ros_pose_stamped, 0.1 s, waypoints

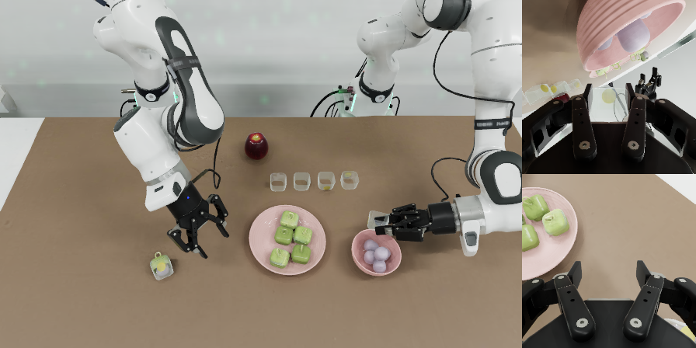R 675 -144 103, 44 47 -76, 74 -67 1, 68. L 626 256 98, -9 -91 -40, 82 -30 48, 44. Camera 1042 -65 880, -59 3 -81, 3 100 2
right_pose: {position: {x: 0.6752, y: -0.1439, z: 0.1026}, orientation: {x: -0.857, y: -0.382, z: -0.318, w: 0.135}}
right_gripper: {position: 0.0679}
left_pose: {position: {x: 0.6262, y: 0.2563, z: 0.0979}, orientation: {x: 0.750, y: 0.368, z: -0.291, w: 0.465}}
left_gripper: {position: 0.0441}

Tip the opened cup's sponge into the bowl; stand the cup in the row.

right_pose: {position: {x: 0.6730, y: -0.1767, z: 0.1034}, orientation: {x: -0.889, y: -0.332, z: -0.295, w: 0.111}}
right_gripper: {position: 0.0680}
left_pose: {position: {x: 0.5760, y: 0.2685, z: 0.1005}, orientation: {x: 0.694, y: 0.463, z: -0.328, w: 0.444}}
left_gripper: {position: 0.0195}
